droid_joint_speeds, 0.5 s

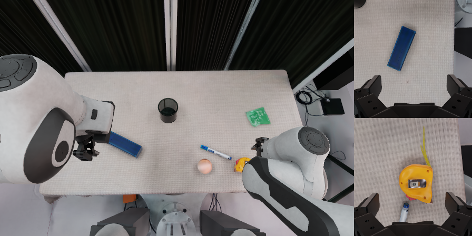R joints -3 -18 -2 -170 -1 153 48, 320 -276 113, 1 0 -100, -99 12 -1, 85. L joints 0 -40 1 -153 1 113 45, 334 255 307, 0 0 -100, -100 0 0, 85. Camera 199 35 847, 36 -1 -93, 4 -100 3

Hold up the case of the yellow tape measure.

[0.00, 0.00, -0.01, 0.00, -0.01, 0.00, 0.00, 0.00, 0.00, 0.00, 0.00, 0.00, 0.00, 0.00, 0.00, 0.00]
